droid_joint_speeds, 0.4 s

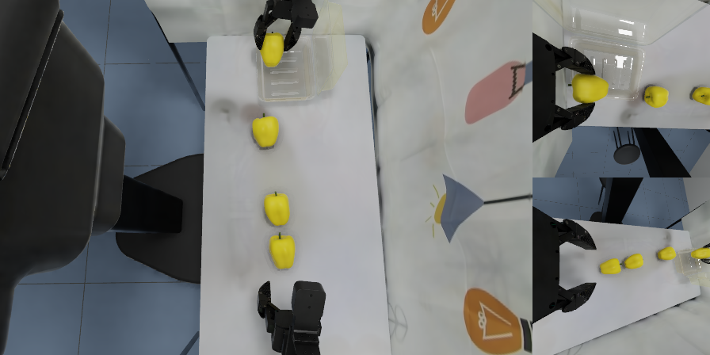R joints -65 -73 98 -121 -33 32 34, 295 -211 157, -4 43 -90, 99 -11 -10, 79. L joints -21 71 -50 -85 4 11 -71, 275 428 97, -27 -27 -92, -94 -11 31, 67. Camera 256 -98 889, 0 19 -98, 100 -1 -1

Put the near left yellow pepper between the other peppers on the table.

[0.00, 0.00, 0.00, 0.00, 0.00, 0.00, 0.00, 0.25, -0.01, 0.11, 0.05, -0.79, 0.09, 0.71, 0.01, 0.68]
